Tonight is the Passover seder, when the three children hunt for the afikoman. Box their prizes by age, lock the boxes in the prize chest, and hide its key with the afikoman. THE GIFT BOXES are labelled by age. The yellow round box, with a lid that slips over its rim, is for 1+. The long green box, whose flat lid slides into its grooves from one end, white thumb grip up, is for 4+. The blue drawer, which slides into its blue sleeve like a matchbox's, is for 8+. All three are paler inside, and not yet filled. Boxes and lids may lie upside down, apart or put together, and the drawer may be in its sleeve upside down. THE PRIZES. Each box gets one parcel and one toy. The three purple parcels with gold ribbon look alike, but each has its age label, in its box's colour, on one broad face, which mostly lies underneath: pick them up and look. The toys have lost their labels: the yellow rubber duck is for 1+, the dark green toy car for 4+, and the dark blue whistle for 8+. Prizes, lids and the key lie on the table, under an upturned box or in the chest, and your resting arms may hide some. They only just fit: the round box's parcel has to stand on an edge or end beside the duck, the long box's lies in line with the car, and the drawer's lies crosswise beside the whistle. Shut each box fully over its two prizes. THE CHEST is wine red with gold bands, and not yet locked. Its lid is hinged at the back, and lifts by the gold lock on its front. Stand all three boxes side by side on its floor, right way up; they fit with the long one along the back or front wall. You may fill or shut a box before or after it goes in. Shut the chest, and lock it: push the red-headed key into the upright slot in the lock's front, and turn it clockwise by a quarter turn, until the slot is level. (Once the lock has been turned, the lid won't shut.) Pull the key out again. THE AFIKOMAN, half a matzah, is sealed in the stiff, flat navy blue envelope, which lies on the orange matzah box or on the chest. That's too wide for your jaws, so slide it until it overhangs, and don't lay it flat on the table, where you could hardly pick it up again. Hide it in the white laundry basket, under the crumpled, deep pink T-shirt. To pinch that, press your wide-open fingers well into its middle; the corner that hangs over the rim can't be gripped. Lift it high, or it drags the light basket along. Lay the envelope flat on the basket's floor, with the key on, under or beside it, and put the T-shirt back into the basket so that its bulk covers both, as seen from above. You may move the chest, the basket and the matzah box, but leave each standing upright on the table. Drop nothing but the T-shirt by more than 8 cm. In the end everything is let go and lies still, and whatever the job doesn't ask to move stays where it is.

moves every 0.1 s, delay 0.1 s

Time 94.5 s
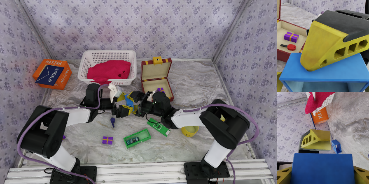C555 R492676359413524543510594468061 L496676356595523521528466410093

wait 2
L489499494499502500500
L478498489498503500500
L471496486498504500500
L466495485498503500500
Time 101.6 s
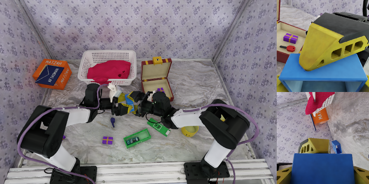C555 R492676359413524543510594467061 L495675356596522520527465410068

hold
hold
R500500500501499500516
R500500500501499500516
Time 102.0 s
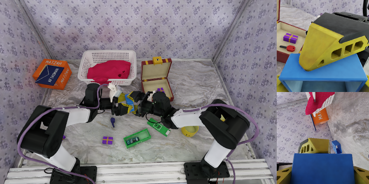C555 R492676359413524543510594467062 L495675356595522520527466410069

R500500500500499500512
hold
L500499498
L500499498
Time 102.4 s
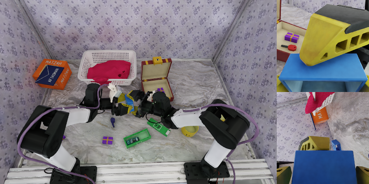C555 R492676359413524543510594468075 L495676356595523521528467410069

R506499497 L500499498
R513498492500499499500 L501499498
R524495485 L500499498
R535493479 L500499498
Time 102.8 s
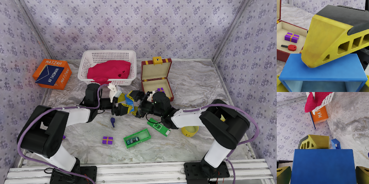C555 R492677358412524541511594468075 L495676356595523521528467410069

R538488481
R535489484500502500500 L501499498
R524496488 L500499498
R515505491497501498500
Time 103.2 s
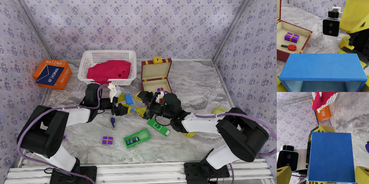C555 R501671354412521542509595471075 L495676356595523521528466410069

R509509494497500498500
R509510496497501498500
R509509496497501498500 L500500498
R508508497497501498500
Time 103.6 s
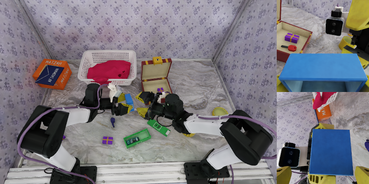C555 R503671353412522542509595470075 L495676356595523521528466410069

R507505497
R504501498
R502499498
hold
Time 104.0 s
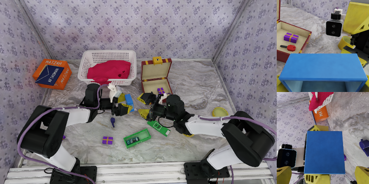C555 R504672352412524542510594468075 L495676356595522520527466410069

hold
hold
hold
R519513498500506489473 L499512499482493504490
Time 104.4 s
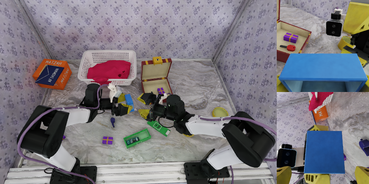C555 R505672352413524542510594468075 L495676356595522520527466410069

R538525496499512478473 L497525497464487509490
R564530490500518467485 L495536496446479516490
R581532487500521459500 L495539495436474522490
R591533483498521455500 L496533497436470527490
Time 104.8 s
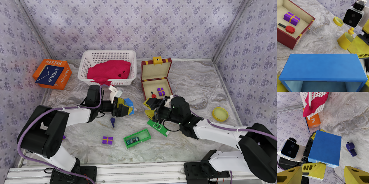C555 R515674349421536550522592469049 L495683354592535519537441429068

R594535480495519452500 L493532496437467531490
R595537477489515452500 L490536491438465536490
R595534474486512452500 L486543487438464541490
R592523475484507456500 L482549484440463547490
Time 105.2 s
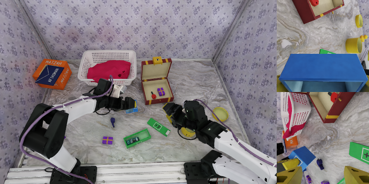C555 R541678344449560562549579463049 L498687356577563514564426481068

R587514475483503460500 L479548481443462551490
R586511476479500464500 L479543481451464554490
R583511474476496467500 L480537483458467555490
R582510474473493472500 L483535486470475547490
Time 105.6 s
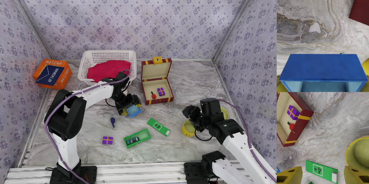C555 R570681341482580557567553448049 L500698358546589495583459536068

R578511474470489477500 L485534488479482538490
R577511473467487485500 L481532485485490527490
R575509474467486490500 L481529487490495519490
R572507476469486497500 L481520487493498514490
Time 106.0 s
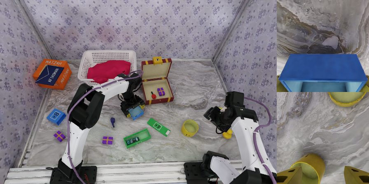C555 R599685336503595532573520435049 L502708358525595483583488555068

R569507477470487502500 L483512488495500512490
R556503482477491504500 L484510489495500511490
R544503486482494504500 L484510489495500511490
R521501487487495503500 L484510488495500511490
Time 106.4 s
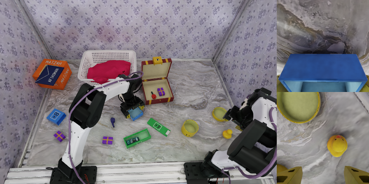C555 R622687334501600510576506435049 L501709358524596482582490556068

R508500489490496502500 L484510489495501511490
R500500490492497502500 L485509488495501510490
R499500491492498502500 L488506489495501508490
R499500492493499502500 L490506490495500507490
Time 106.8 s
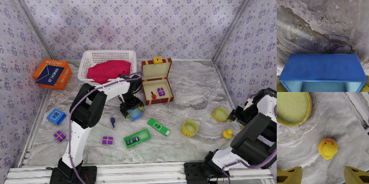C555 R626688333500600506578504437049 L500711358519596482583494556068

R500500492493499502500 L492505492496500505490
R500500493494500501500 L494504493496500503490
R499500495496500501500 L495504494497500502490
R499500497 L497503496
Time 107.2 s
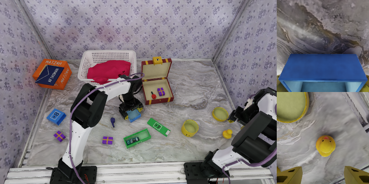C555 R626688331499600501578502438049 L498711356515597479583499556069

L499503498
L499503499
L500503499
L500503499
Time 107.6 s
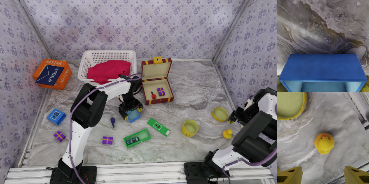C555 R626688331499600500578501438049 L498711355515597479583500556069

L500503499
L500503499
L500503499
L500503499
L500503499
L500503499
L500503499499500500522
L499503499499500500522
L500501500500500500515
L503497503
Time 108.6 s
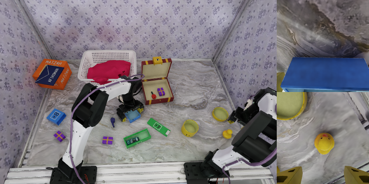C555 R626688331499600500578501438049 L497713354513596476583503556089

L503497503
L503497503
L499487501500500499500
L495476500499501500500
L493461503
L494446510
L499444519505501496500
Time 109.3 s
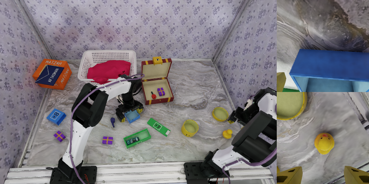C555 R626688331499600500578501438049 L496709353511595472583507556089

L499448522507501495500
L497462516506501496500
L497471511505501496500
L498478508505501497500
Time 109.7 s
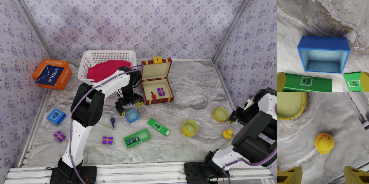C555 R626688331499600500578501438049 L496700357512596474582506556089

L500479509505501496500
L501480510506501496500
L501480511506501495500
L501481510506501495500
